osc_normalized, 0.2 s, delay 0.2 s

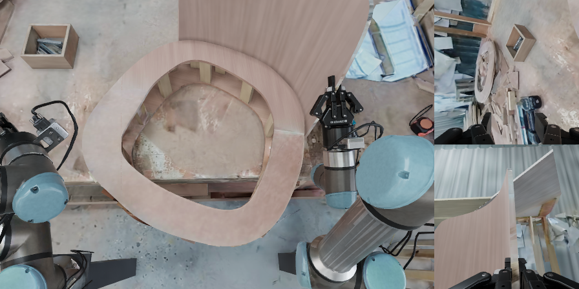R 466 -338 391, 91 6 41, 7 -100 -1, 11. L 356 432 395, 63 61 -49, -35 -34 -87, 59. Camera 80 -16 999, 34 -3 -94, -3 -100 2

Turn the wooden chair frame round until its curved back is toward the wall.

[0.001, 0.010, 0.021, -0.006, -0.004, 0.000, 1.00, 0.000, 0.000, 0.000, 0.000, 0.000, 0.000, -0.36]
